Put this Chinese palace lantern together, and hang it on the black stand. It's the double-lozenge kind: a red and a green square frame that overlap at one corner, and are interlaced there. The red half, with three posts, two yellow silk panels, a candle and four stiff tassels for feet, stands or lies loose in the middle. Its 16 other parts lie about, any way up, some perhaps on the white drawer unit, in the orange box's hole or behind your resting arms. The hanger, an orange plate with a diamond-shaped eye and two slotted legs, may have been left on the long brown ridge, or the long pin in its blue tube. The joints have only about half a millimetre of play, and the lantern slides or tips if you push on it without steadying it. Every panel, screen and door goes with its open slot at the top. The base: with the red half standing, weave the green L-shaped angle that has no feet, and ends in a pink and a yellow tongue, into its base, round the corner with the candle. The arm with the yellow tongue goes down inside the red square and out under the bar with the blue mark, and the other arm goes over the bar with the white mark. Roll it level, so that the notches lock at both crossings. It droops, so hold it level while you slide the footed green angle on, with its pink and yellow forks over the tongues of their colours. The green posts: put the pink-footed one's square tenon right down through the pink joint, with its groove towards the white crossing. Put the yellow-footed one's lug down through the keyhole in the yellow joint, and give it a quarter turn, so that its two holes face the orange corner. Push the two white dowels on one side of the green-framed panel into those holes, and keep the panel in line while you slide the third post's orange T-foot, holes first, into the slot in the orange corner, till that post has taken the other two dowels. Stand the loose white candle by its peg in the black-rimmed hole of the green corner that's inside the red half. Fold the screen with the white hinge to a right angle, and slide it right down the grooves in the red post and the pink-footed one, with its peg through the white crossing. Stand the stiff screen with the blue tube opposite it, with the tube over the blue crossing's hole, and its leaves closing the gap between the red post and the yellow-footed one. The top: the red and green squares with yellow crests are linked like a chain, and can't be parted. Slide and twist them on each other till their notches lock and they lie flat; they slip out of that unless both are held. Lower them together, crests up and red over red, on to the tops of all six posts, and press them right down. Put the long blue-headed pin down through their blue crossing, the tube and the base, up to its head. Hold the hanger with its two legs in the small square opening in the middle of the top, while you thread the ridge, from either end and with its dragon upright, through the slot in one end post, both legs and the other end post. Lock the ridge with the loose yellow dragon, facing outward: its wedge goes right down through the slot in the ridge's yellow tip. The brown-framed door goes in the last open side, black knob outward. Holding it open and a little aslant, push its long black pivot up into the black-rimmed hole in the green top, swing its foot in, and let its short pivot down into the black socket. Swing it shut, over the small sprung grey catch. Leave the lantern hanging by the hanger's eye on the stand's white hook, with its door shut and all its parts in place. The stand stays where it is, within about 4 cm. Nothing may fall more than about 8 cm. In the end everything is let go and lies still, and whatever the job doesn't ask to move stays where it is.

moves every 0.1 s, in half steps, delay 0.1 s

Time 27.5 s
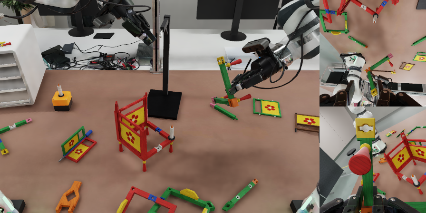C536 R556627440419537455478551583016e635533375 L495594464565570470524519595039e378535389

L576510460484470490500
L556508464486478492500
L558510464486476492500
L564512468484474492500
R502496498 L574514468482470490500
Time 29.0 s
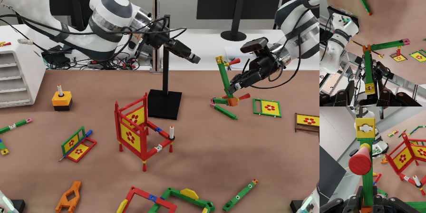C536 R555627440419536453476553581016e634533378 L530603450584552487486545588039e386537390

R502498496 L526504496488484494500
R502500496 L524504496488486494500
R502502496 L526504496488486494500
R502504496 L526502498490486494500
R502506496 L522500500492488496500
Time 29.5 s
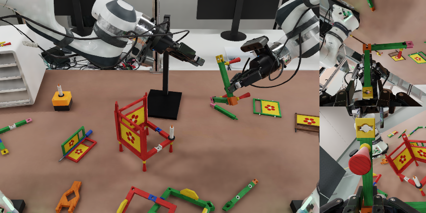C536 R555626440419536454477553582016e634533377 L533605449586550490480550584039e387538391

R502504496 L518496500494492496500
R502504498 L516492502496494496500
L514490504496494496500
L514488504496494496500
L514488502496496496500
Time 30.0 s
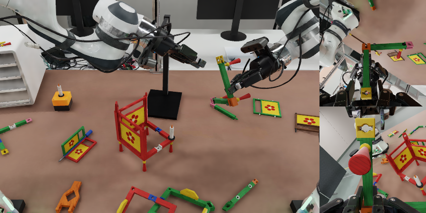C536 R555626440419536453477553581016e634533377 L534606449587549492478552583039e388538391

L512490502
L510494502
L506498502
hold
hold
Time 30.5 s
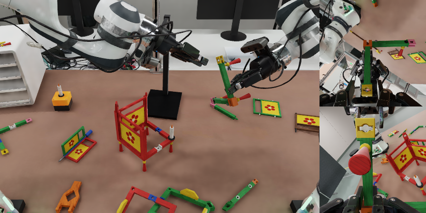C536 R555626440419536453476553581016e635533377 L536605449587548492478553582039e389538392

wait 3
L516508498
L534518496
L550528494500498500500
L558532496
L550528500
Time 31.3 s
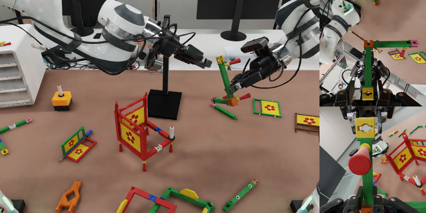C536 R555626440419536453477553581016e635533377 L539607448587548493477554581039e391540394

L544522504
L536516506
L532512506
L528512504506502500500
L524510502506502500500
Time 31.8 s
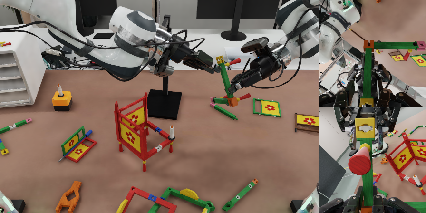C536 R555626440419536454477553581016e634533377 L547611448588547493476556579039e396543399

L522512502506504502500
L520510502508504502500
L520512502508504502500
L516510504508504502500
L512508504508506502500
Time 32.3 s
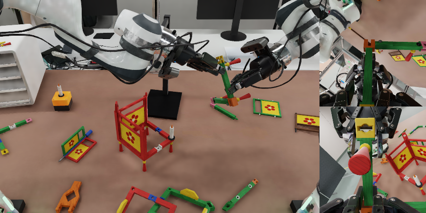C536 R555626440419536454477553581016e634533377 L550612447588547494475556579039e399545401

L508506504508506502500
L504504506508506502500
L502504504508506502500
L502504504510506502500
L500502504508504502500
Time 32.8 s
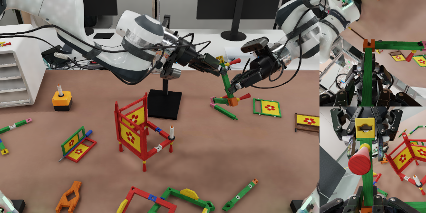C536 R555626440419536454477553582016e634533377 L551613448588547494476556579039e400546402

L500502502504504502500
hold
L500500502500500500460
L498500500498500500460
L498500500498500500462
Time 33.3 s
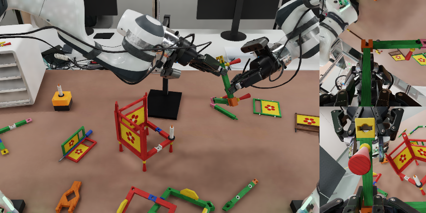C536 R555626440419536453477553582016e634533377 L552613448587548494477553582029e400546402

L498500500498500500479
L498500500498500500484
L498500500498500500484
L498500500498500500484
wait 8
R500500500500500500514
R500500500500500500514
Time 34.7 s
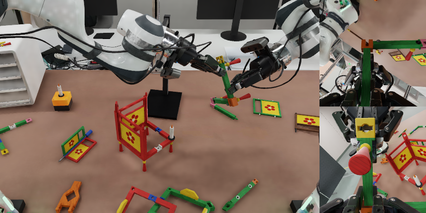C536 R555626440419536453477553582016e634533377 L551613448587548493477553581015e400546402

R500500500500500500514
R500500500500500500507
hold
L500498496
L500498496
L500498496
L500498496
L500498496
L500498496
L500498496
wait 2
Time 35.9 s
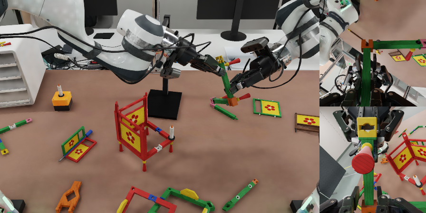C536 R555626440419536453477553582030e634533377 L551613448587548493477554581015e400546402

hold
hold
hold
hold
hold
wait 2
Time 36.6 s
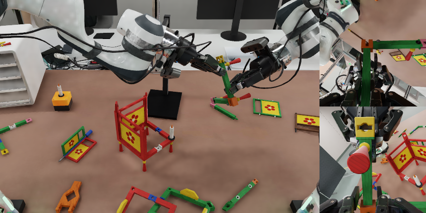C536 R555626440419536454477553582030e635533377 L551613448587548493477554581015e400546402

hold
R518492510
R534484520
R552476530
R560466536
R562462542
R562464542
R560454538506496490500
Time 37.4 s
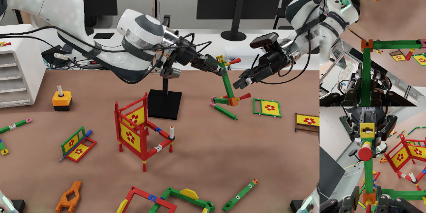C536 R564623444419536455477552582030e636533376 L551613448587548493477554581015e400546402

R560444534514492480500
R564432530518490474500
R566420524520490470500
R550434516514494478500
R552436514514494476500
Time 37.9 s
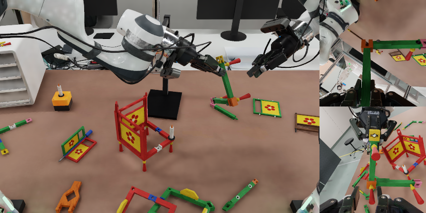C536 R576614450425550455479546586030e638533372 L551613448587548493477554581015e400546402

R556442514516494474500
R544458512510494478500 L494482498514508500490
R524470510504498486500 L488464494528514500490
R510484506498498492500 L478446492538520498490
R504496504496500494500 L468438490542524498490
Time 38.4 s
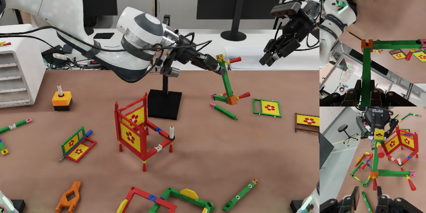C536 R584606451432561459480539590030e640534365 L551610448587549494480547586015e399545401

R502498504496500494500 L456436488544526498490
R502498504496500494500 L448440488544530500490
R502496504 L440444488544530500490
R502496506 L436448488544530502490
R502498506 L430452490544530502490
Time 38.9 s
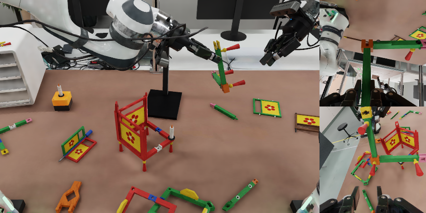C536 R584606451434562458481540590030e640534365 L545599446587549495495519598015e392540393

R500500506 L428454492544530502490
R500504506 L424456494544530500490
R500504504 L422460496544530500490
R500504502 L418464498544530500490
L418464500542532500490
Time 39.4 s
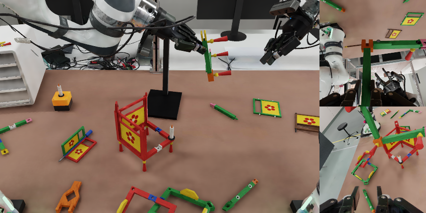C536 R584606452434563458482541589030e639534366 L533590446586551495513489599015e384536383

L416468502542532500490
L416470504542532500490
L414474506544532500490
L414476506544532500490
L414482510542532498490
